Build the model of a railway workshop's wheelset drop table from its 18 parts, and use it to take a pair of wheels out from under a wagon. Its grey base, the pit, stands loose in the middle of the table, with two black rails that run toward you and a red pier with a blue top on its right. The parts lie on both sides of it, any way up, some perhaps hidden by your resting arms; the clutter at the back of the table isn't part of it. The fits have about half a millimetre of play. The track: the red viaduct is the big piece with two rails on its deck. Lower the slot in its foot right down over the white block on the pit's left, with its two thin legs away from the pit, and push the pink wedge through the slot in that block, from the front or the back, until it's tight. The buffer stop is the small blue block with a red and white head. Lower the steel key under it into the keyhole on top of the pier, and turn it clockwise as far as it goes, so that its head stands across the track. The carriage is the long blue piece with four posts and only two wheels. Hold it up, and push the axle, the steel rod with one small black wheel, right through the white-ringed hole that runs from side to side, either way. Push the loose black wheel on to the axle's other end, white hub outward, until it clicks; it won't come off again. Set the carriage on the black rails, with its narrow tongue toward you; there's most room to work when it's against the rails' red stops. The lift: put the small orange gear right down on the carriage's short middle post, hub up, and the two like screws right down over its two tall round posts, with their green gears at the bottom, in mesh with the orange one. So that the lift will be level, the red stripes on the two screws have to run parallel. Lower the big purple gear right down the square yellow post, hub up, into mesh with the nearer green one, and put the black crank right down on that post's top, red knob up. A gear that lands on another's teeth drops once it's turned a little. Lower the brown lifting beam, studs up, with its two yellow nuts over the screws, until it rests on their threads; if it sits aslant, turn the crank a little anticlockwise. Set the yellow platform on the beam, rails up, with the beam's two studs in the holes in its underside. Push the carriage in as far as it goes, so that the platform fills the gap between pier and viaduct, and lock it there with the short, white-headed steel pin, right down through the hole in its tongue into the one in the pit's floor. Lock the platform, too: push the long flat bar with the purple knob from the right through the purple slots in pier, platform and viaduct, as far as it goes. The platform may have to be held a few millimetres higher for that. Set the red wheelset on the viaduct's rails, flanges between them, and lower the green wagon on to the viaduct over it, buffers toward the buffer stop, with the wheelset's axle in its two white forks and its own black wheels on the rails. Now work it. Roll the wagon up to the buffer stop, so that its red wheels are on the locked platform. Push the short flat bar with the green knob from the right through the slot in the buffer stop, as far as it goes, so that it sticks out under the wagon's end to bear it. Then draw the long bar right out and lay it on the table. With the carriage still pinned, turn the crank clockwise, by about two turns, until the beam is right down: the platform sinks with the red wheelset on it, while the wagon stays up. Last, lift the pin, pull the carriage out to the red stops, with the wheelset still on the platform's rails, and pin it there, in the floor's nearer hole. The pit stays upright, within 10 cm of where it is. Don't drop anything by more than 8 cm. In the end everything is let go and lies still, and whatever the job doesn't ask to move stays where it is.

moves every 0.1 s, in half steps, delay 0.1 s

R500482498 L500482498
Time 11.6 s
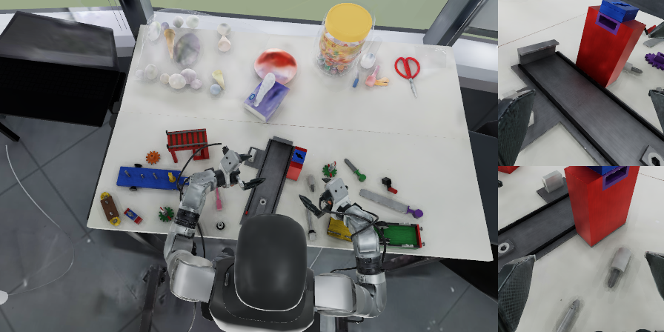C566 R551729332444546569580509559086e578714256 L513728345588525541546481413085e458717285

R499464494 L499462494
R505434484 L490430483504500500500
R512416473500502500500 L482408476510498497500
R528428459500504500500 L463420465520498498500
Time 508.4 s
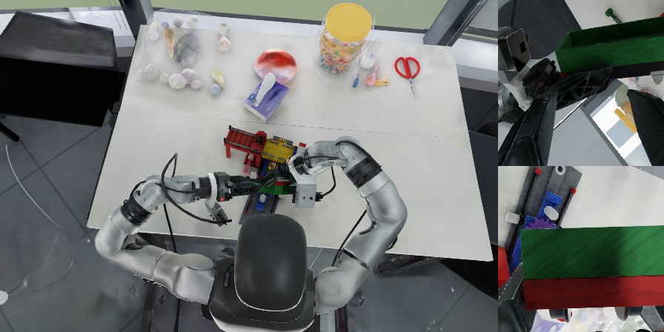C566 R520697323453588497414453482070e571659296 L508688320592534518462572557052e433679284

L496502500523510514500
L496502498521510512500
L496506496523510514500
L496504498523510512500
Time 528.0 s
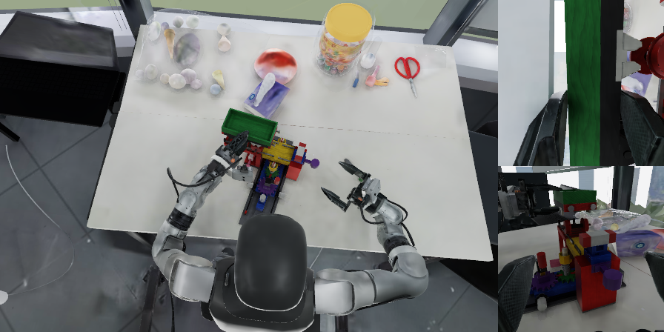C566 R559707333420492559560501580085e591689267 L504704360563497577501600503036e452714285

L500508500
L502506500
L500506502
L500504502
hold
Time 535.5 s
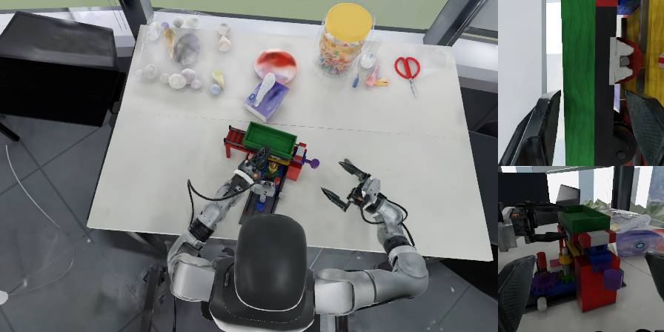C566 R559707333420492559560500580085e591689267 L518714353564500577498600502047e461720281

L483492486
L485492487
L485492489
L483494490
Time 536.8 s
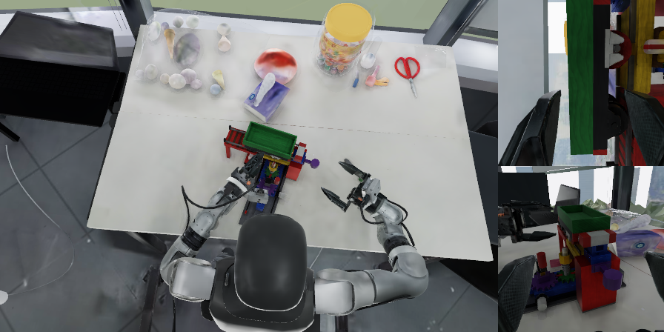C566 R559707333420492559560500580085e591689267 L514713349564499577498600503047e457720276

hold
hold
hold
hold
R497488492496506498460 L484496495493500495500
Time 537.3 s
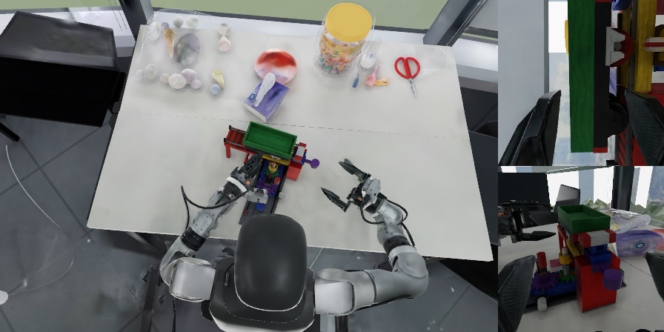C566 R559707333420492559560500580085e591688266 L514713349564499577499600503047e457720275

R494476482491514495460 L467494491487498489500
R496476478485522493465 L453490486474498484500
R496482480483528493484 L446488485468496479500
R505496486482532496494 L446486485466496475500
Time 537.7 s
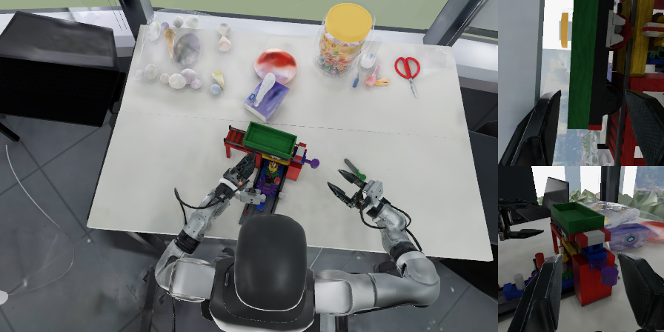C566 R561704331427500568568502573040e593680262 L508713347562502578505600493047e454719273

R509504489481532494500 L449488487463496473500
R518516494479534494500 L451490488463498473500
R524522496479534492500 L453492490463498473500
R528532497479536492500 L455494490463496473500
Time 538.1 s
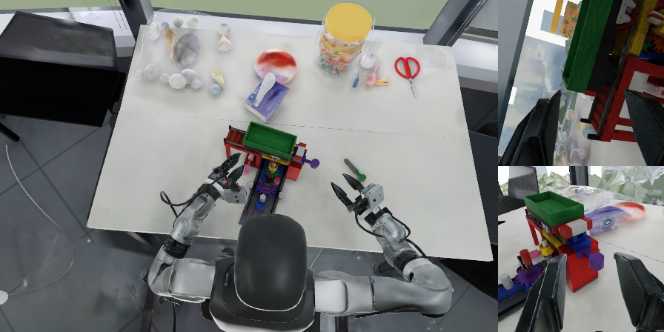C566 R564705329443512581582506557037e592670258 L499711344561510578521594472047e450718269

R532538499477536492500 L457496490461496473500
R536544501477536492500 L459498492462496475500
R540548502477536490500 L461500492462498475500
R543554504477536490500 L463502491462498475500
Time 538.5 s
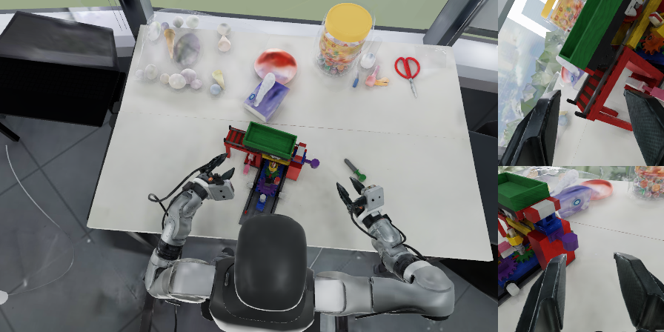C566 R570710330463524590593507536037e591667257 L492709342562517577536581453047e449717267

R545558506475536490500 L465502493462498475500
R547560508477536490500 L467502493462496475500
R549560510477536490500 L469500495462496475500
R553562511477536490500 L469502495461498473500
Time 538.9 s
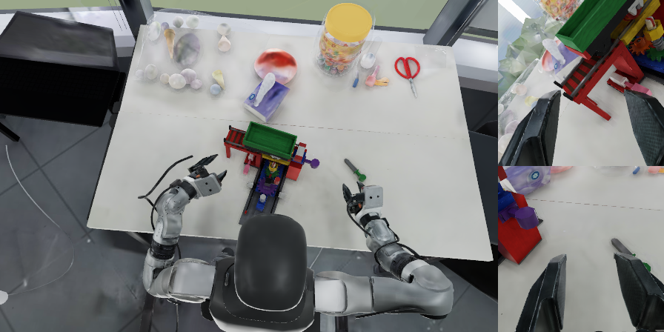C566 R577720331485538591599505515037e592670258 L487709340563525573548562437047e448716268

R557564513477538488500 L469502495461498473500
R557564513479534490500 L472504497464496477500
R553558511483530490500 L476504498468496481500
R547546510485524491500 L482506498472498484500
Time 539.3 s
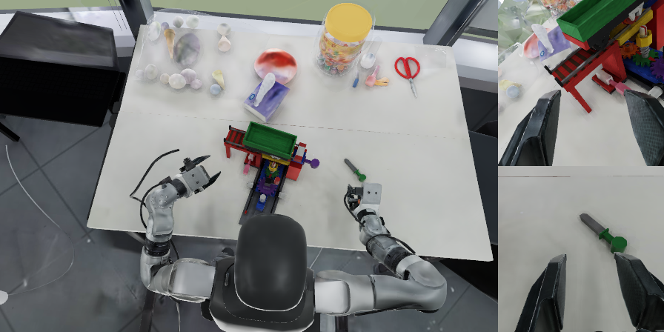C566 R585731333505549587600500494037e593677260 L483708339567530568556540427047e446715270

R533530505491516493500 L486506499481498488500
R525524510494512497500 L486504501483498490500
R517520514496508498500 L486504501483498490500
R515518515496506498500 L486504501483498490500
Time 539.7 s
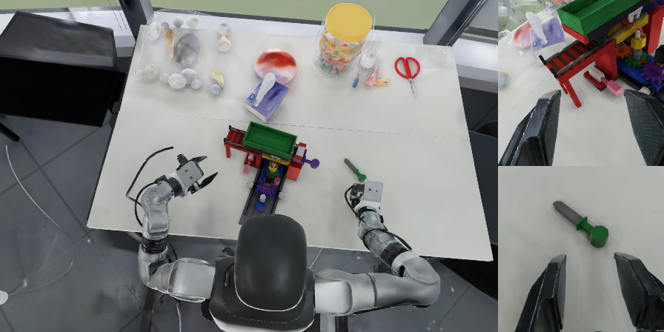C566 R590737335515554583599497485037e593681263 L481708338568533565559527424047e446714272

R513516511498504496500 L488504501485498491500
R511514511498504498500 L490502501487500493500
R509512511 L490502501489500493500
R507506507 L486502501481498488500
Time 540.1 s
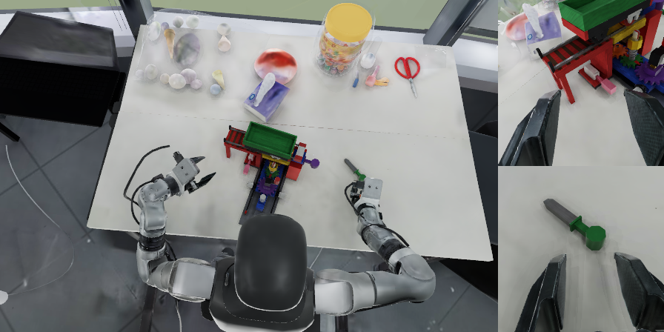C566 R592740337517555582598496482037e592684265 L480708338570535563561518423047e445713273

R504502502 L484502499472498482500
L486502501474498484500
L490504501485498491500
L494502501494498497500
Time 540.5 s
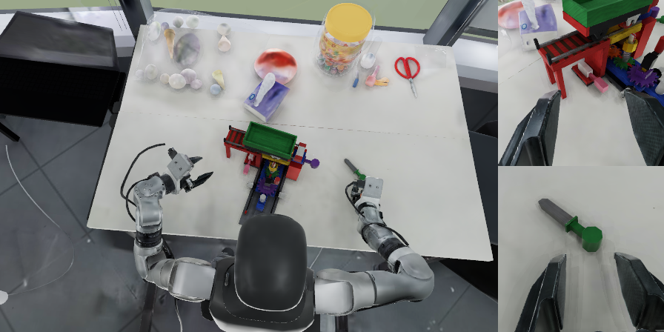C566 R593740338518555581598495481037e592685265 L478708338572536559562503422047e444712275

L494500501
L496500500
hold
hold
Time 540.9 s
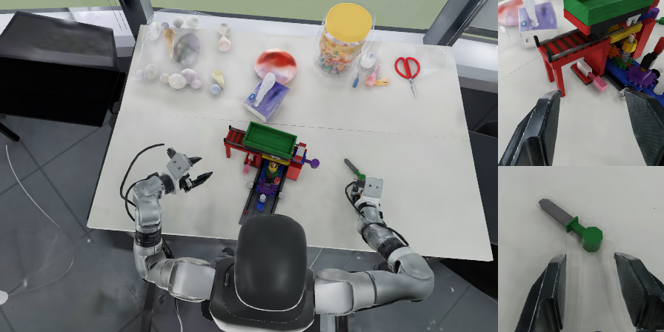C566 R593740338518555582598495481037e592685265 L478708338572537559563502422047e444712276

hold
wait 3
R505508512
R510514519498502498500
R512512517
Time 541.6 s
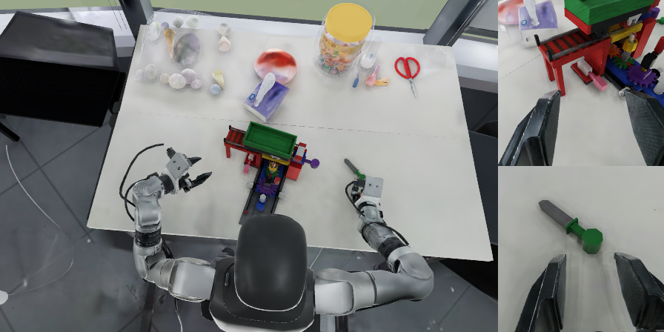C566 R593740339518555582598495481037e592686266 L477709338572537559563501422047e444712276

R507514513
R505514514
R503512516
R505510514
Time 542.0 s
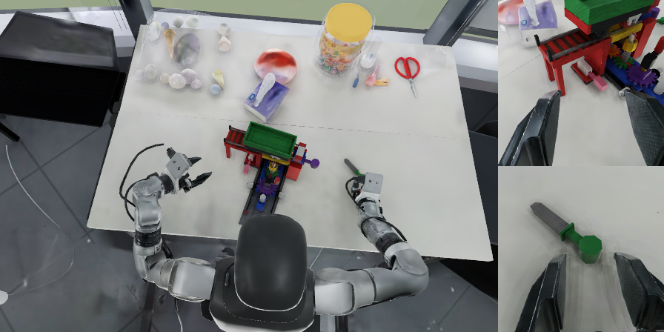C566 R595743342519556581598495480037e591688268 L477709338572537559563501422047e444712276

R501508512
R501508512
R501508512
R501508510
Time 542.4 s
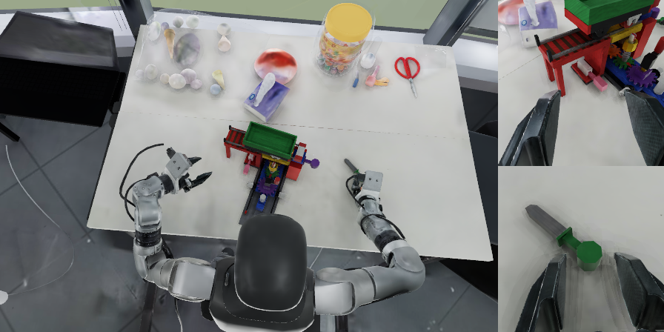C566 R595744344520556581598494480037e590690270 L477709338572537559563501422047e444712276

R499504506
R498502504
R496500502
R496500502
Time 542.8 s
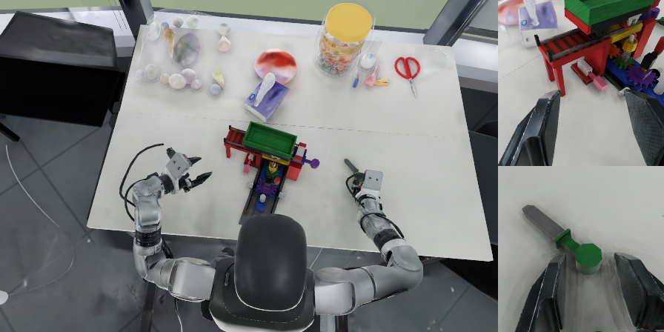C566 R596745344520556581598494480037e590691270 L477709338572537559563501422047e444712276

R494500503
R496500502
R496500502
hold
hold
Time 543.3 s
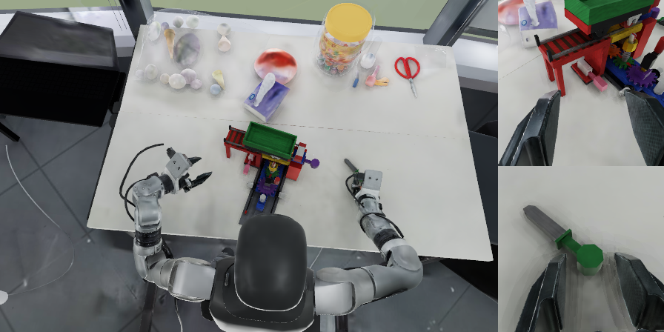C566 R596745345520556581598494480037e590691271 L477709338572537559563501422047e444712276

hold
hold
R500500500500500500472
R500500500502500500472
R500500500500500500484
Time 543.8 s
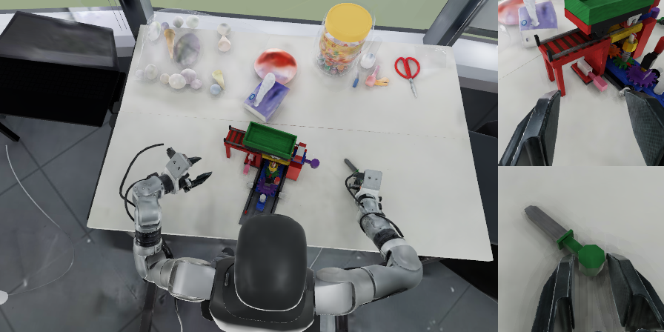C566 R595745345519556581598494481022e590691271 L477709338572537559563501422047e444712276

R500500500500500500490
R502484498500500500490
R502468498500500500490
R500450500
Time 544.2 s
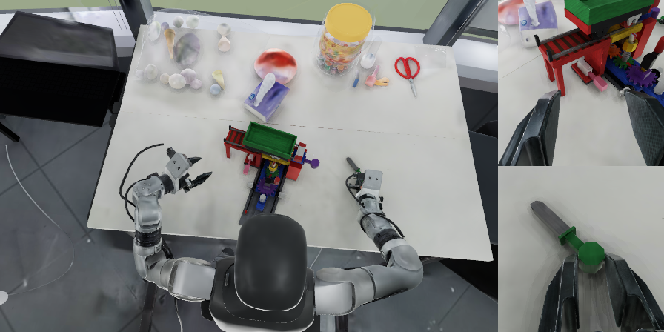C566 R596744344520556581598493481019e590690270 L477709338572537559563501422047e444712276

R494440505
R496458502
R494482503
R496494502
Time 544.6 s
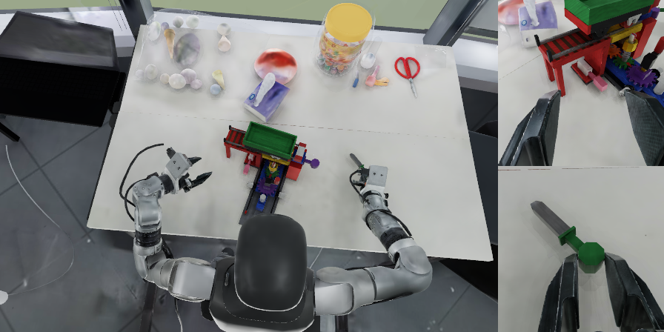C566 R596736344519556581598493481019e592684269 L477709338572537559563501422047e444712276

R500492504
R500492504
R502492504
R502494502
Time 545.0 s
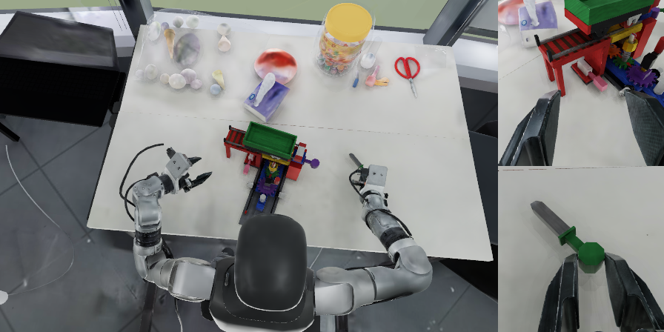C566 R596736345519556581598493481019e592684269 L477709338572537559563501422047e444712276

R502496502
hold
hold
hold
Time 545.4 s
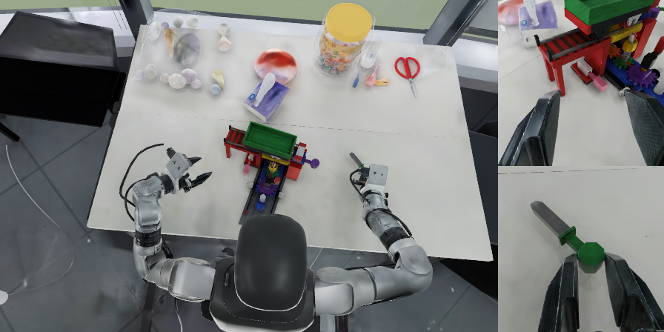C566 R596736345520555581598494481019e592684269 L477709338572537559563501422047e444712276

hold
R490480499500492500490
R480462498502484502490
R460440498502472504490
R444430497501464506490
R437432496501460506490
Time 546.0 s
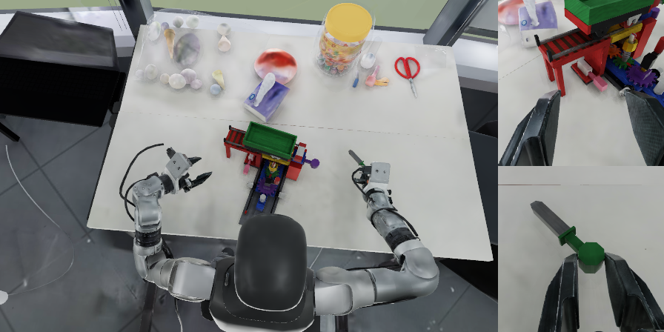C566 R593727345511554583599494491019e592679267 L477709338572537559563501422047e444712276

R435444494499460506490
R437460494501460506490
R441468493500460504490
R443480493500458502490
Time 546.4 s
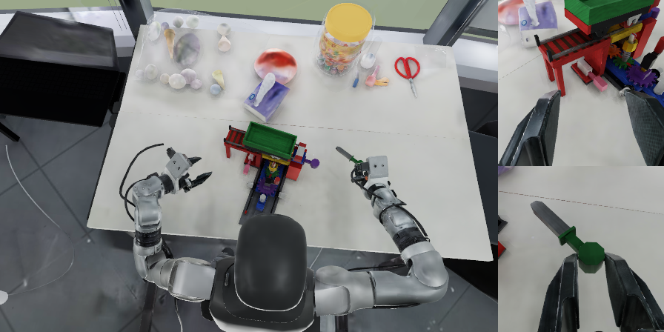C566 R583717344489553584599498514019e592672264 L477709338572537559563501422047e444712276

R445488493502458502490
R449504495502462502490
R453512496502466502490
R466514497502474502490
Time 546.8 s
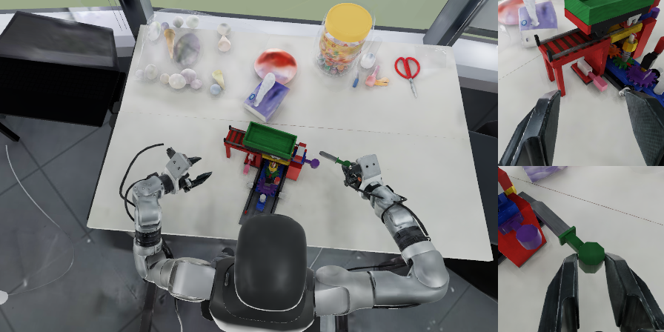C566 R573715343467552579592500538019e592672264 L477709338572537559563501422047e444712276

R474512498500484500490
R478510502500490500490
R480510502498494500490
R482508502
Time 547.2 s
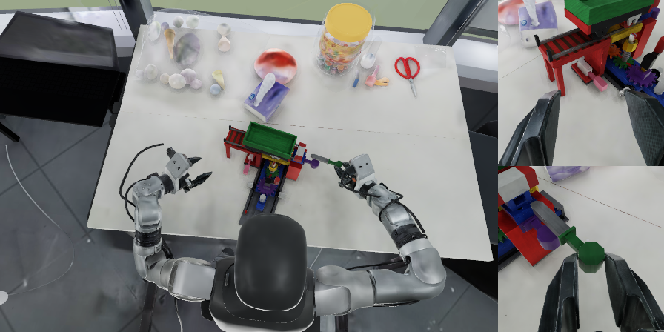C566 R568716344459551576588500547019e592674266 L477709338572537559563501422047e444712276

R482508502498496500490
R480508502
R484508501500496500490
R490506501
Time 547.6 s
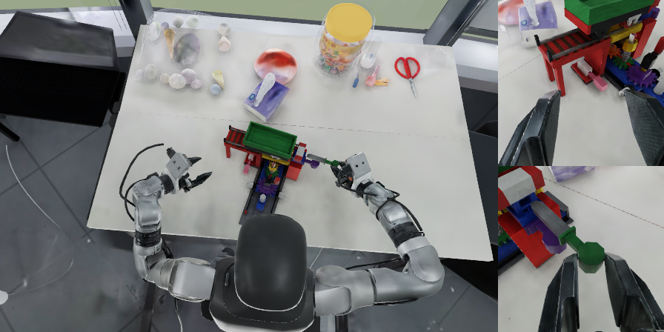C566 R566716344458551575588500548019e592675267 L477709338572537559563501422047e444712276

R494504501
R496504500
R496504500
R496504500
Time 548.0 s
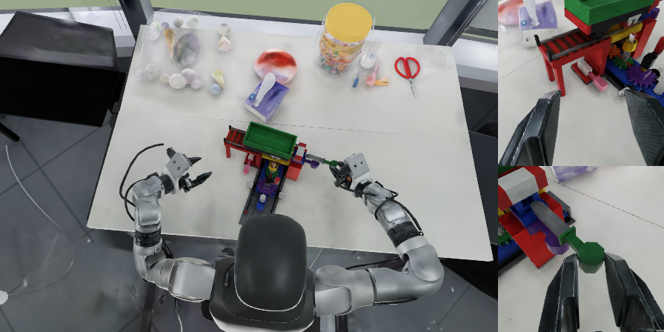C566 R565717344458551575587500549019e592675267 L477709338572537559563501422047e444712276

hold
hold
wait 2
R494500501
R490500503
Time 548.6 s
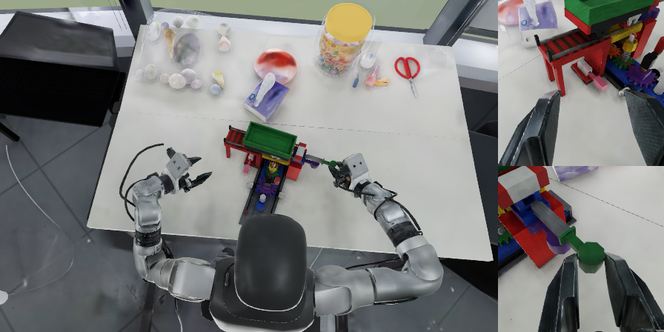C566 R565717344458551575587500549019e592676267 L477709338572537559563501422047e444712276

R492502503
R496502500
hold
hold
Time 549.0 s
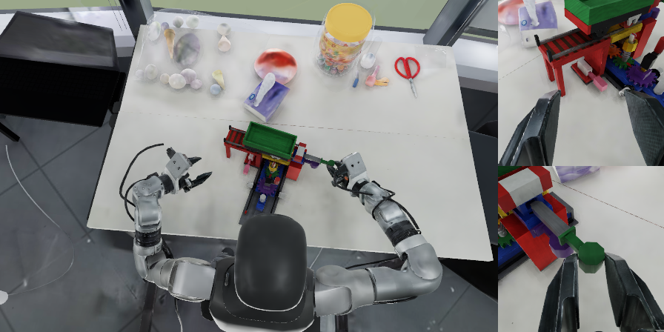C566 R563717345457551575587500549019e592676268 L477709338572537559563501422047e444712276

hold
R504500498
R508502495
R510500495500498498490
R510500497
R504500498
R500500500
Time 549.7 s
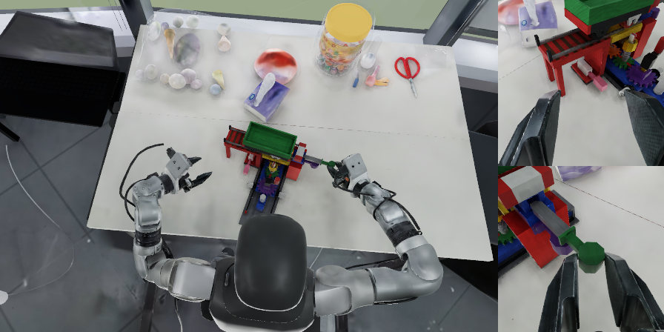C566 R564717344456551574586500551019e592676268 L477709338572537559563501422047e444712276

R496500502
R494500503
R496502502
hold
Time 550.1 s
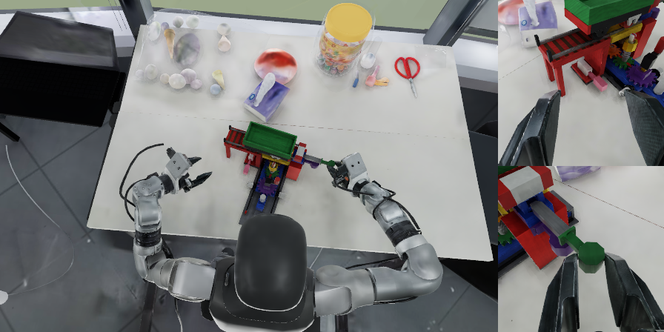C566 R564717345457552574586500550019e592676268 L477709338572537559563501422047e444712276

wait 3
R504498500
R508498497
R508498497
R510498497500502500490
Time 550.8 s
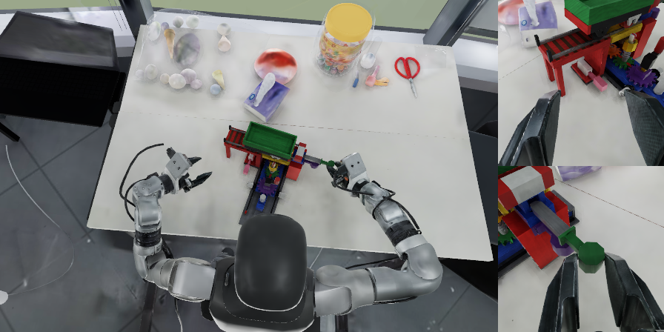C566 R563717344457552574586500551019e592676268 L477709338572537559563501422047e444712276

R504500498
R500502500
R496502500
R494502503
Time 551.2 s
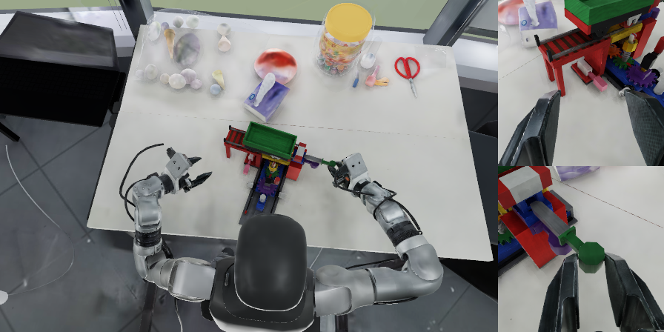C566 R564717344457552574587499550019e592676268 L477709338572537559563501422047e444712276

R496500500
hold
hold
hold
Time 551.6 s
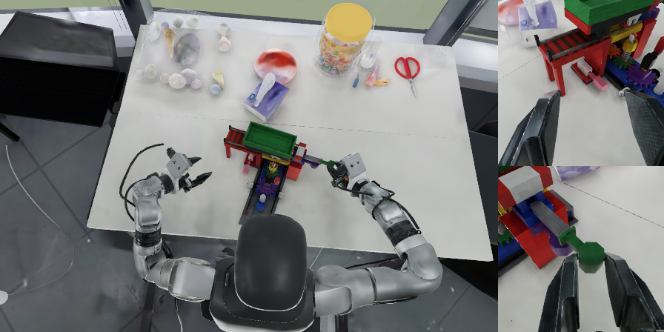C566 R563717345458552574587499550019e592676268 L477709338572537559563501422047e444712276

hold
R498498502
R494498503500502502490
R492496503
R488496503
R486498503
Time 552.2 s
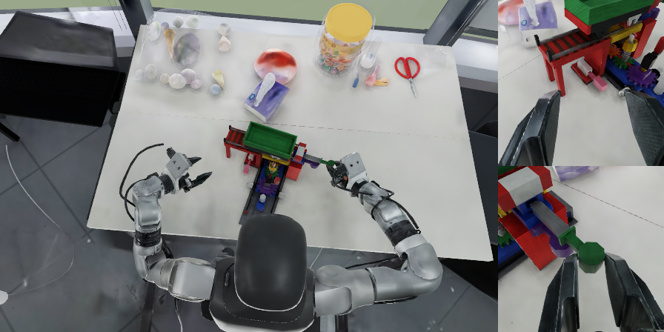C566 R563717345458552575587499549019e592676268 L477709338572537559563501422047e444712276

R486500503
R484500503
R482498506
R484498505
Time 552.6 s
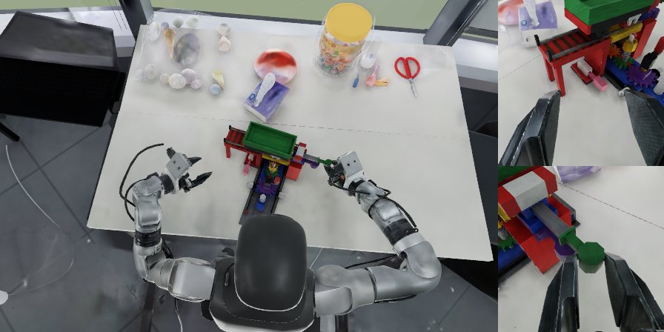C566 R561717345458552575587499549019e592676269 L477709338572537559563501422047e444712276

R484500505
R484498505
R484498505
R484498503500500502490
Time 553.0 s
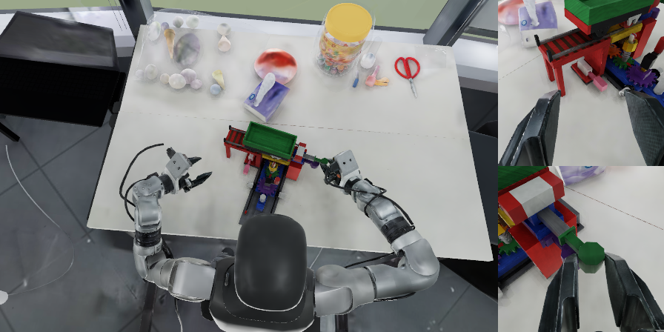C566 R559717346458552575587499549019e592677270 L477709338572537559563501422047e444712276

R482498506
R484498505
R484498505
R482498506
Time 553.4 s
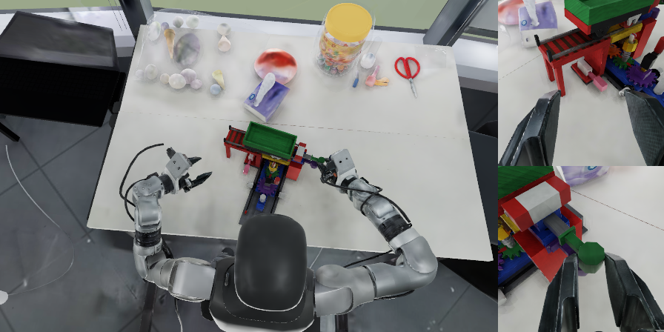C566 R556717347458552575587500549019e591678272 L477709338572537559563501422047e444712276

R484498505
R484498505
R482498506
R484498503
